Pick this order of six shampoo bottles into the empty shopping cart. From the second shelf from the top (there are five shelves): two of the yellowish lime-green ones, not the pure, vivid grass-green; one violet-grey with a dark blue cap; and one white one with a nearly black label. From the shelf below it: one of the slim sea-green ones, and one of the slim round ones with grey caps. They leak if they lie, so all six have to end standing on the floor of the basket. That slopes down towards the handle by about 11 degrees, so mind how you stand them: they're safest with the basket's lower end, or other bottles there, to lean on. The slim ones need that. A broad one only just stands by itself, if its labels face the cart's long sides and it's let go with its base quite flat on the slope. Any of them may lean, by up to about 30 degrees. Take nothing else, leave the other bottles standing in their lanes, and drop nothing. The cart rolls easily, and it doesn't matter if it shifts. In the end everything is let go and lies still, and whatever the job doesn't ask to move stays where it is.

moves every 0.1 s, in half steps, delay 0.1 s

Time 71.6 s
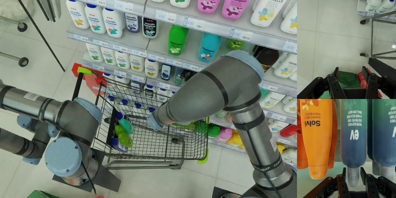C568 R561778413531511594405500531039 L349869349501600504599500485062

hold
R500492500
R500486500
R492482479
R486478458
R473482416
R462486384
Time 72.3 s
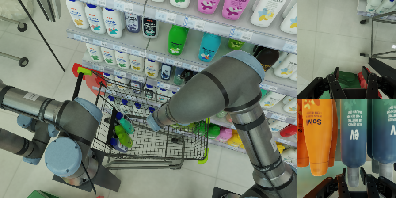C568 R560777410531511594405500531039 L349869349501600504599500485062

R448490355500498500490
R439492336500494500490
R412494354500476500490
R389494375500458500490
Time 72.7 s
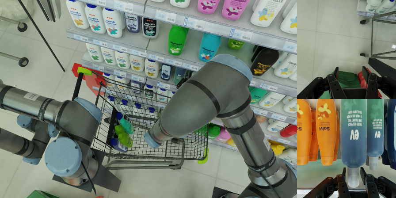C568 R553776393529511595404501530039 L349869349501600504599500485062

R359498410501434502490
R335500435501414502490
R319506446501402502490
R312512448502394499490
